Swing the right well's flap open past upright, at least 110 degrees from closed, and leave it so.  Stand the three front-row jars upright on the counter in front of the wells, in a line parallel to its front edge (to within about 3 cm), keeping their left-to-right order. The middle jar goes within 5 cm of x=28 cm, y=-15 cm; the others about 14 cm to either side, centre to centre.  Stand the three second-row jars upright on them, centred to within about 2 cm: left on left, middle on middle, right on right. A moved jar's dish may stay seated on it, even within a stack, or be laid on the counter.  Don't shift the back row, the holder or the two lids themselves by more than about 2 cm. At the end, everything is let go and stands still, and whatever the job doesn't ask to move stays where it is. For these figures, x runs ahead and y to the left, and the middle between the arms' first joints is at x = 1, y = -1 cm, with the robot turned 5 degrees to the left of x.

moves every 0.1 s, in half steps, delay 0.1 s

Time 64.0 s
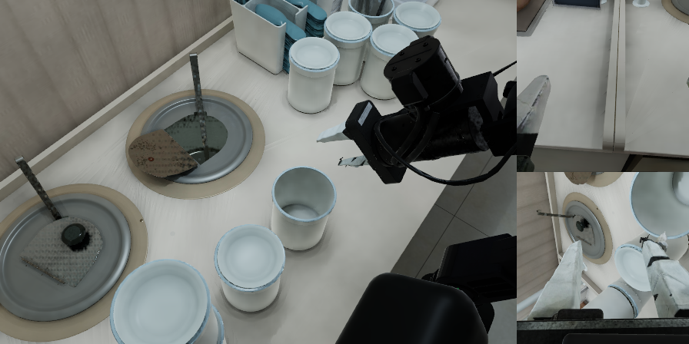C556 R530616339440571537560570462045 L461638188419520555556500583101

R595542624495578493500
R594546620495572493500
R593548623493566493500
R593552618490560492500
R593554618488554493500
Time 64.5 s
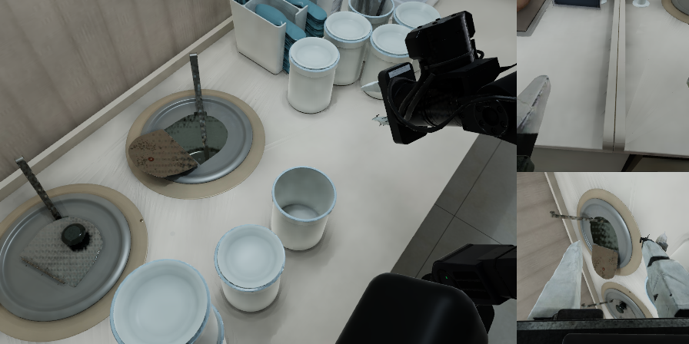C556 R549621366468570564532571437045 L461638188419520555556500583101

R591558615488546496500
R592558614488540496500
R592556614488538496500
R589558613487532499500
R585562611487528499500
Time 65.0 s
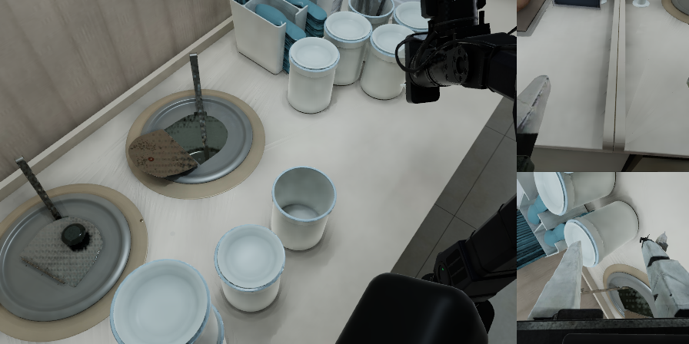C556 R568628393491571569510570429045 L461638188419520555556500583101

R569570598487520499500
R552574583487514499500
R530570555487508499500
R514562534490504500500
R506546513491502501500
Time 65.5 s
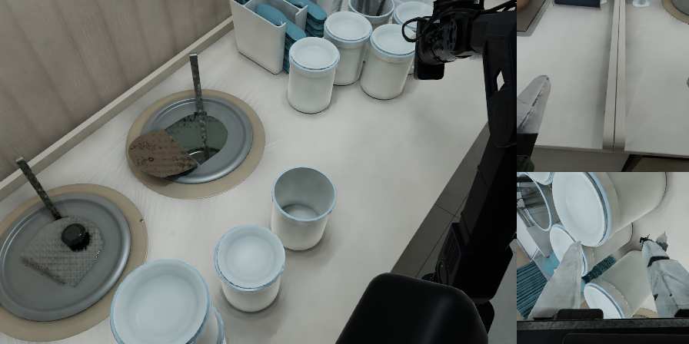C556 R579637413499573568502568427045 L461638188419520555556500583101

R503530501493500500500
R502520496493500500500
R502516496
R501516494
R501514494
R499516496
R499516496
R499514496
R499516496
R499516496
R499516496
R499516496
R495524503
R491530511
R485546525
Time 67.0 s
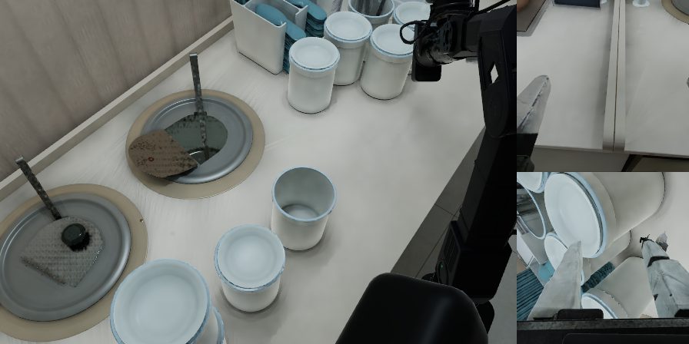C556 R579640415499574567501567426045 L461638188419520555556500583101

R482558537
R485558532
R491552523494498499500
R496536512
R498524504
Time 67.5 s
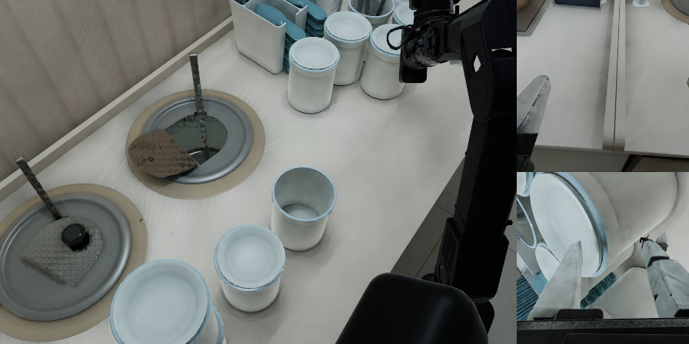C556 R577648422499574567501567426045 L461638188419520555556500583101

R497516499494500499460
R499510498497500499460
R498512497496500501470
R498516494494500499480
R500516493494500499480
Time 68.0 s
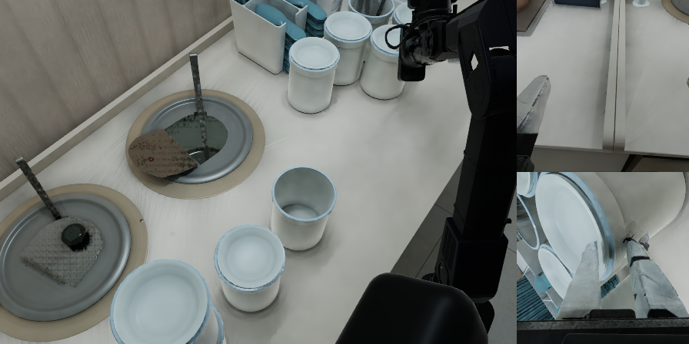C556 R577648424499573568502568427020 L461638188419520555556500583101

R500516493494500499480
R497498499500500500490
R497480507507500500490
R498458497507500500490
R498440487
R498422451507500500490
R499408423512500499490
R501394398513502498490
R500386386514502500490
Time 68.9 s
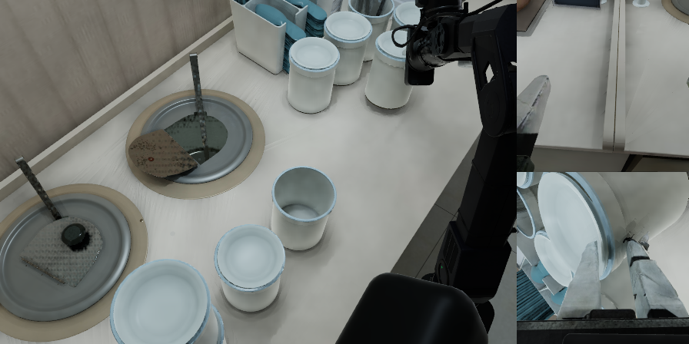C556 R577641411500577564500564423020 L461638188419520555556500583101

R498390397517502500490
R498400409517502500490
R498420436516502499490
R500438457514502500490
R499458484513500498490
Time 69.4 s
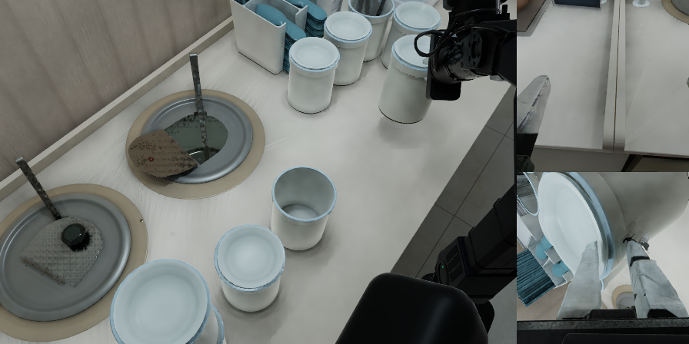C556 R577626389502576566499566424020 L461638188419520555556500583101

R499470498512500499490
R499478506509500499490
R500480507509498499490
R500482507509498499490
R498480508509500499490
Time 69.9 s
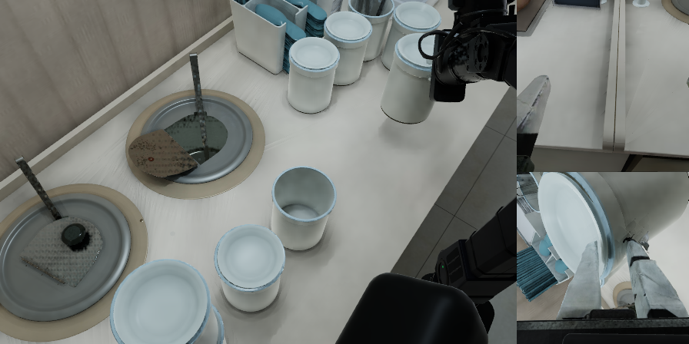C556 R577624387502575567499567425020 L461638188419520555556500583101

R498480508509500499490
R498480508510498500490
R498480508510498500490
R498480508509500499490
R498478508509500499490
R497478509509498499490
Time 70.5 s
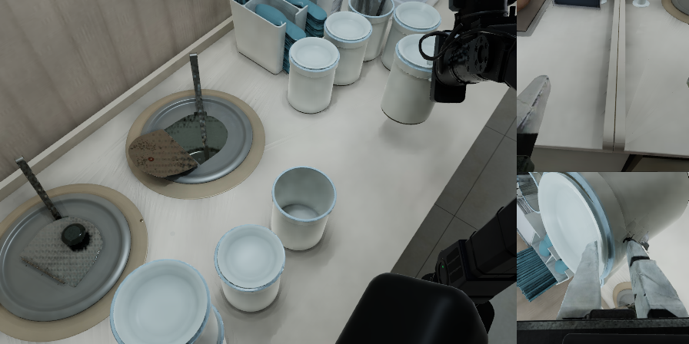C556 R578624387502575567498567425020 L461638188419520555556500583101

R497478509509498499490
R497478509510498500490
R497478509510498500490
R488472501509496499490
R480468489509492499490
R457452466510484500490
R442440450512478499490
R422424428514464500490
R410414414517456500490
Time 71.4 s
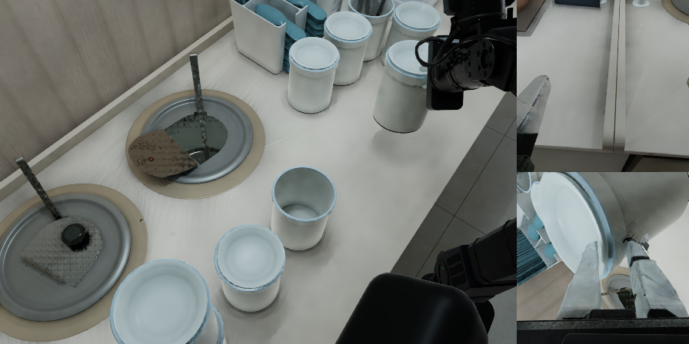C556 R571621378496576565506565424020 L461638188419520555556500583101

R400414403517446503490
R396418397517438503490
R395430395515428504490
R393442394513420505490
R397456396510416508490
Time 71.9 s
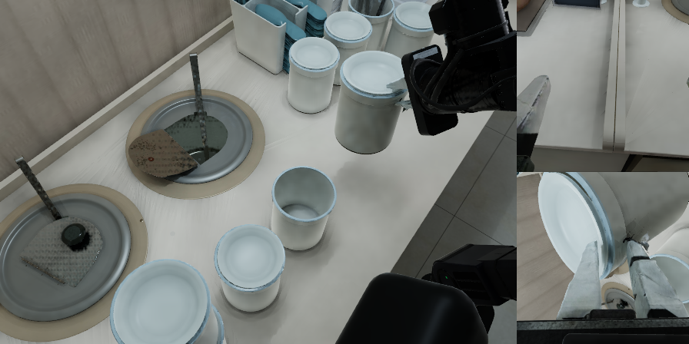C556 R550608356469574560538567436020 L461638188419520555556500583101

R400466396508414509490
R401476393507412510490
R402482392506414508490
R398486386504416509490
R394492381503418508490
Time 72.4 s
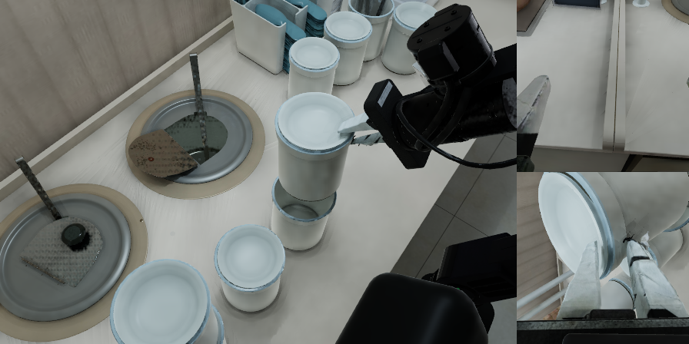C556 R530606333438572532567569472020 L461638188419520555556500583101

R403494390501428509490
R414496399500442507490
R437496429500464507490
R453492449501476504490
R472486473502488506490
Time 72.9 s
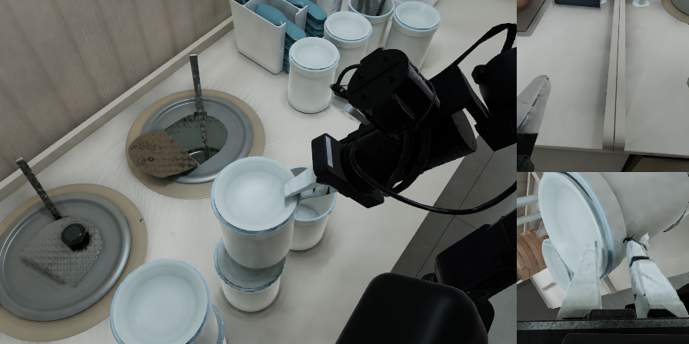C556 R514607312430572502572570504020 L461638188419520555556500583101

R482484488500494507490
R489482495500498510490
R490480500500500510490
R490480500500500510490
R492482498501498509490
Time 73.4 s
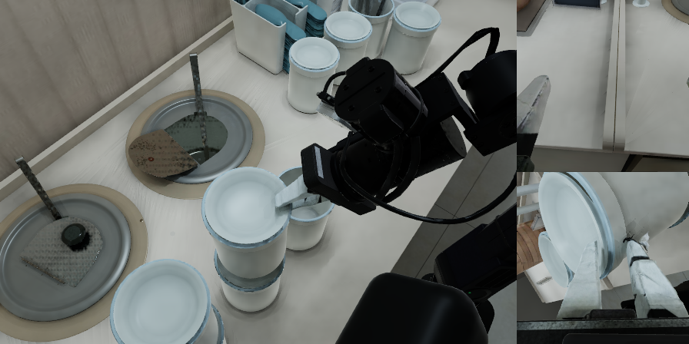C556 R512608310431572500572569507020 L461638188419520555556500583101

R492482498501498509490
R492482498498500508490
R492482498498500508490
R493482500500500510490
R493482500501500509490
R493480500500500507490
R492480498498498508490
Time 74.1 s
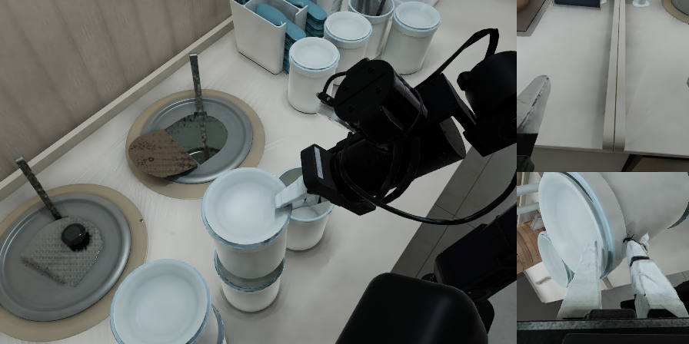C556 R512608310431572500572569507020 L461638188419520555556500583101

R492480498500498510490
R490480500500500510490
R491482501500500510490
R493482500498500508490
R493482500500500507490
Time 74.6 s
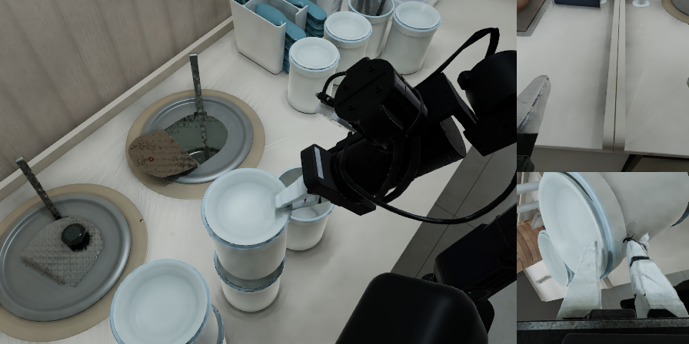C556 R512608310430572499572569508020 L461638188419520555556500583101

R493480500501500509490
R493480500500500510490
R490480500500500510490
R490480500500500510490
R493480500500500510490
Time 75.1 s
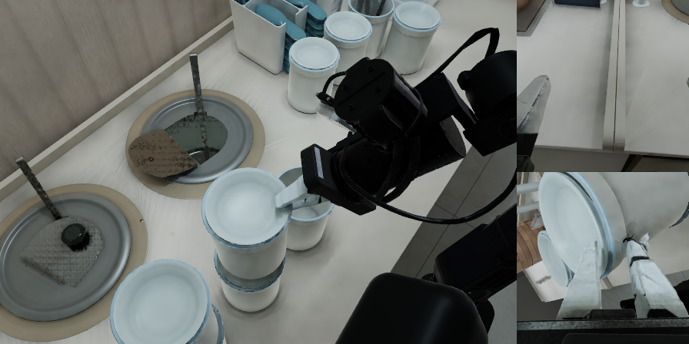C556 R512608310431572499572569508020 L461638188419520555556500583101

R493480500500500507490
R492490498496504512490
R491498497493506514490
R493508497495504513490
R494514499497502509490
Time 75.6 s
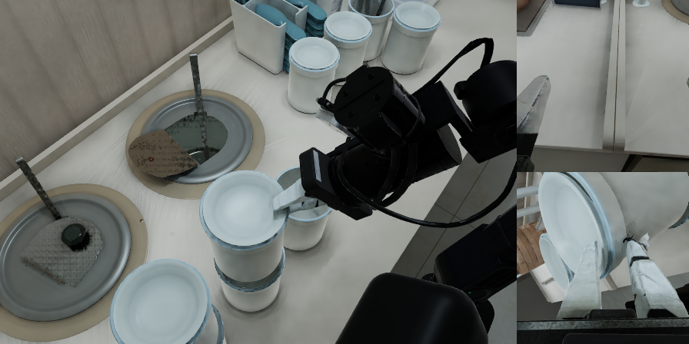C556 R511610310429570499570571504020 L461638188419520555556500583101

R497514499499500506490
R500512500499500503490
R503516498499500498490
R504522499500500493490
R503520498500498493490
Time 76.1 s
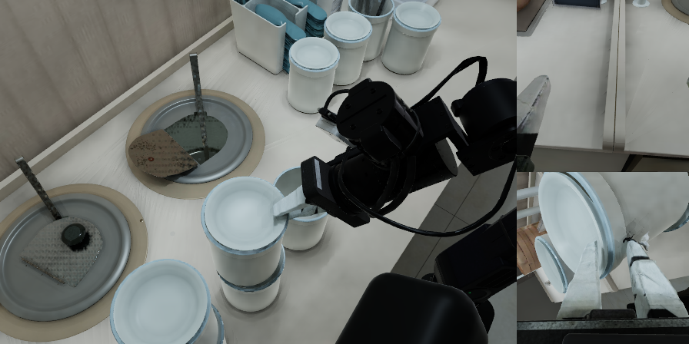C556 R511613310427569499569573503020 L461638188419520555556500583101

R503518498
R503516498499500496525
R503516498501500494525
R503516498501498494520
R502512499
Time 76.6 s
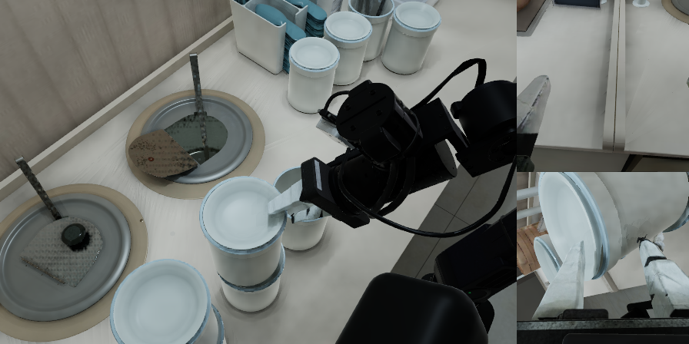C556 R511614310427569499569573503042 L461638188419520555556500583101

R502512499
R502512499
R502512499
R503512498
R503512498
R503512498
R502510499
R502510499
R502510499
R502510499
R502510499
R502508499
R502506499
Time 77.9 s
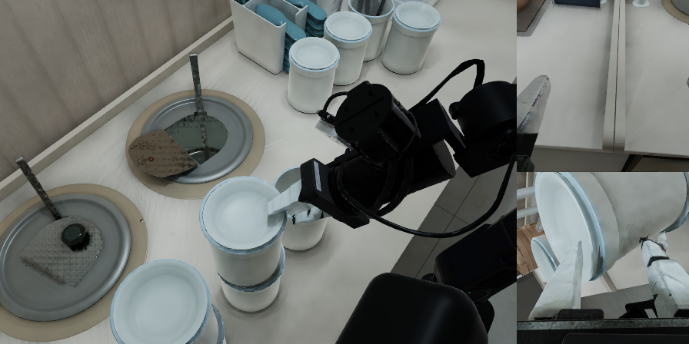C556 R511614310428569499569572503044 L461638188419520555556500583101

hold
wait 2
R507490500
R514476500
R529446504499502503500
R541424506499504503500
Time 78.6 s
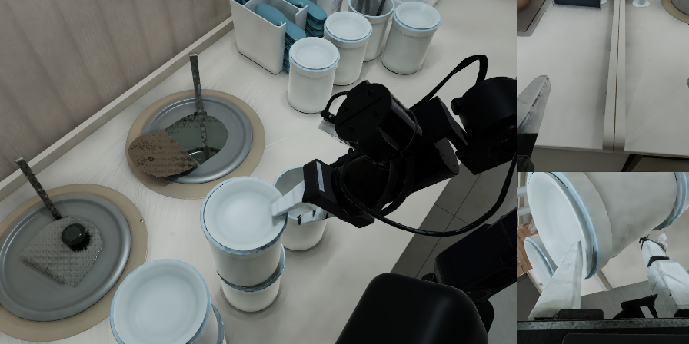C556 R514614310431572499572569503044 L461638188419520555556500583101

R558446550501530504500
R568480589501552504500
R581512619501572502500
R583520629501586502500
R584524634501592502500
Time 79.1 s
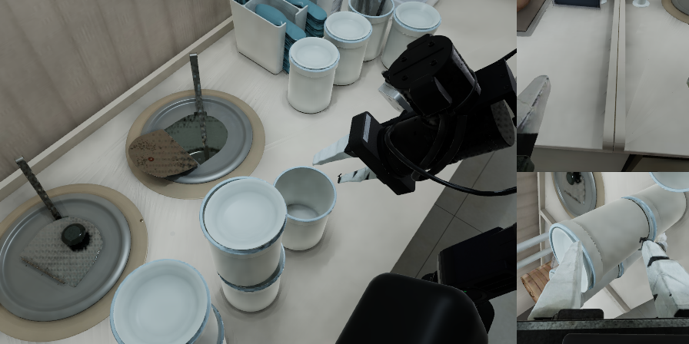C556 R527609326434572521569569479044 L461638188419520555556500583101

R587526634503594501500
R591528641502594499500
R596532645502594499500
R601536651499590498500
R604542652498584497500
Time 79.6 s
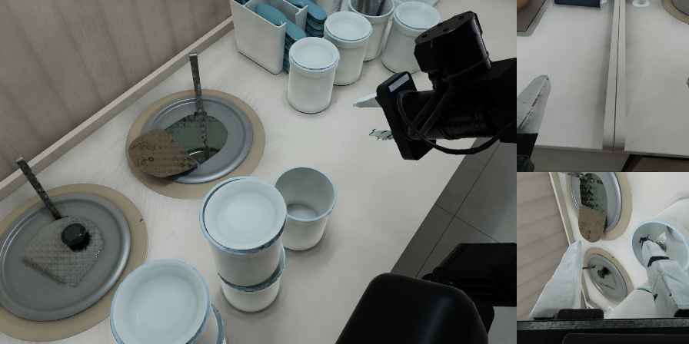C556 R543614352457571556544570444044 L461638188419520555556500583101

R605544651495574496500
R600546640493560497500
R595546632493548497500
R590544628493540497500
R588544626494534499500
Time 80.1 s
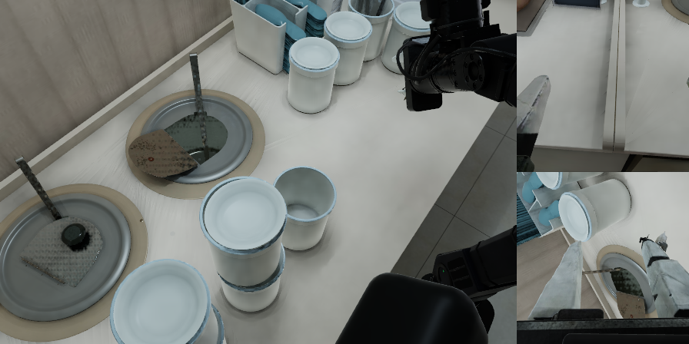C556 R563622383488573568514569429044 L461638188419520555556500583101

R587544627494530499500
R586546626493526500500
R584548627493522500500
R584550627494520502500
R583554625494518502500
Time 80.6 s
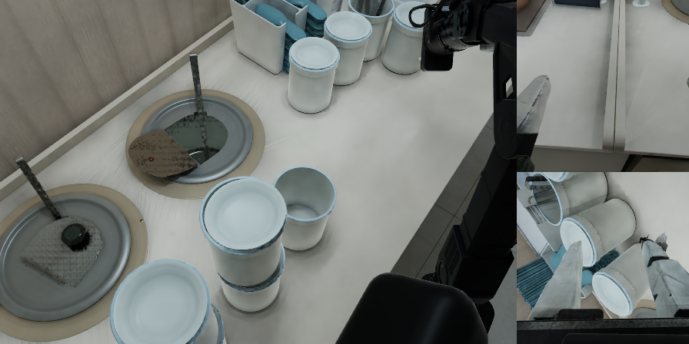C556 R581629412501574568499568426044 L461638188419520555556500583101

R569558608494514499500
R554564594494510499500
R531558563494506502500
R519548543
R509530520
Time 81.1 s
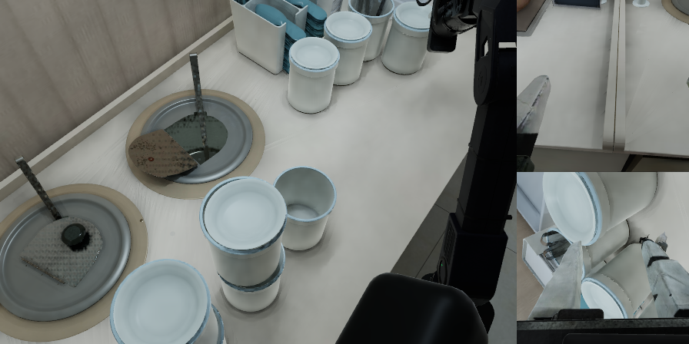C556 R592639433506575566494566425044 L461638188419520555556500583101

R504510509
R502498506
R501494504
R501492504
R501492504
R501492504
R501492504
R499492503
R501492502
R499492503
R502494503
R501494502
R497498514504500499500
R496502527506500498500
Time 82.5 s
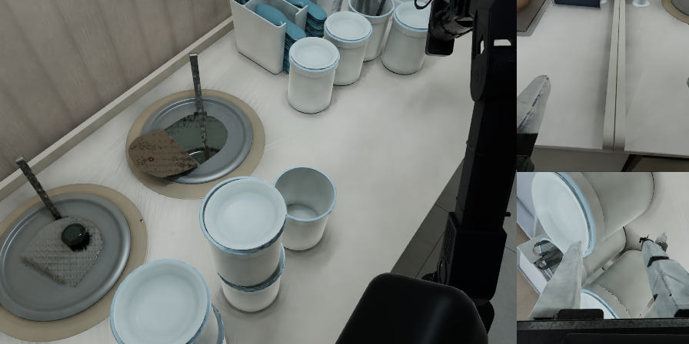C556 R593642434506576565493565424044 L461638188419520555556500583101

R493516543508500497500
R491528557508502497500
R491534547
R494536533
R498524518
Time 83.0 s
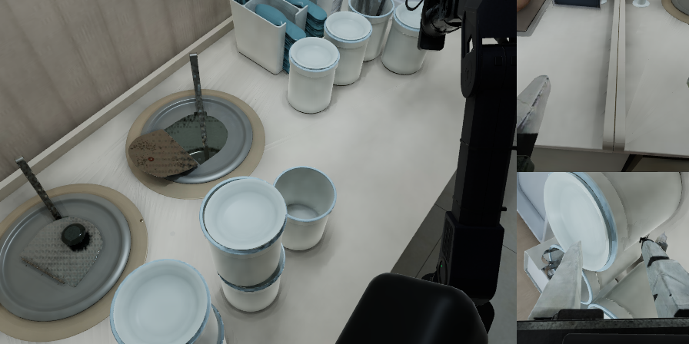C556 R592646443508573568493569428044 L461638188419520555556500583101

R499510513
R498500508503500501460
R499496506503500501460
R498496504501500502470
R499496503500500500480
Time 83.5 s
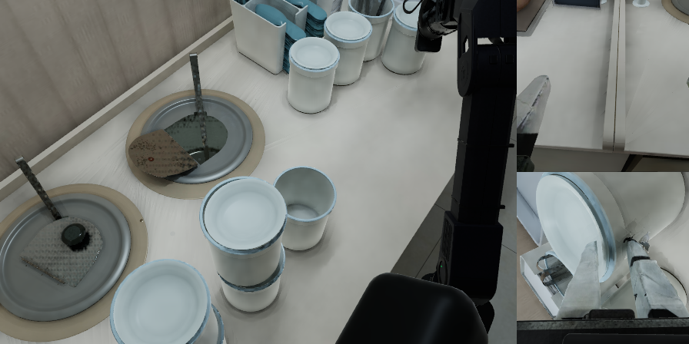C556 R592648445508573568493569428021 L461638188419520555556500583101

R499498503500500500480
R498498501502500499480
R498478508507500500490
R497458514512498499490
R498438508513498498490
R495420503514500500490
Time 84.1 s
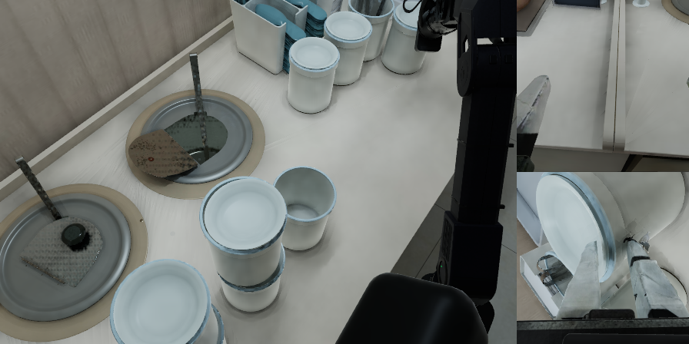C556 R592648445507573568493568427021 L461638188419520555556500583101

R492404471516500499490
R492394445518500498490
R490382417518500498490
R487370403521502498490
R487366393521502498490
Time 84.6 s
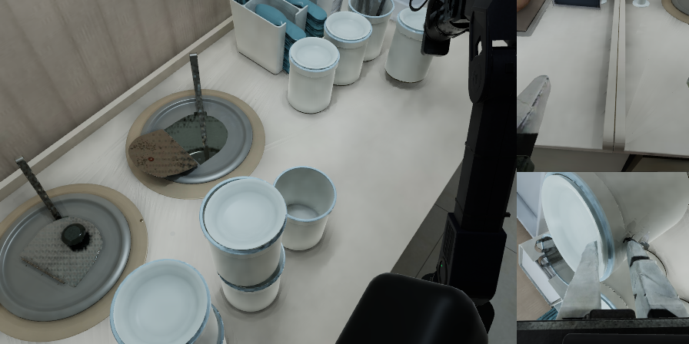C556 R591640431508575566492566425020 L461638188419520555556500583101

R485368389521502498490
R486370391522502497490
R486374391522502497490
R488386404519502496490
R489398420519502496490
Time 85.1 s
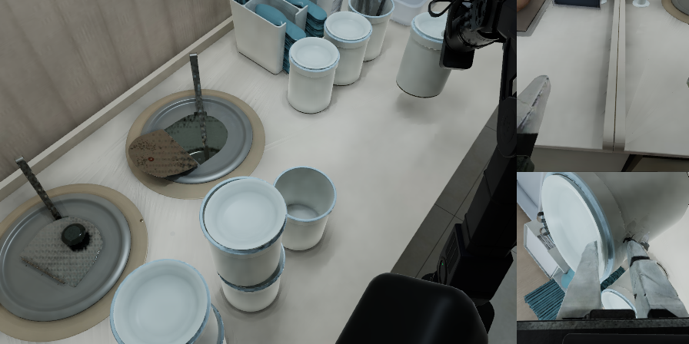C556 R588624404510575565490566425020 L461638188419520555556500583101

R493416447519502496490
R495432465519502496490
R497448485518500498490
R499458498515500497490
R500464507513500498490
